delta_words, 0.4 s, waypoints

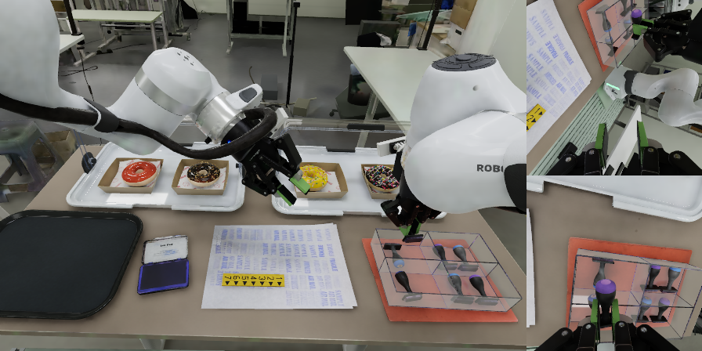R 309 456 405, 16 98 7, 97 -17 15, 15. L 73 370 409, 72 50 -48, 52 -85 -10, 38. Camera 573, 2 63 78, 100 -3 0

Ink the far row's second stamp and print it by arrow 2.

R left 94 up 55 near 18 tipaway 8 ccw 23 tipleft 11 close 15 L right 0 tipaway 0 open 1
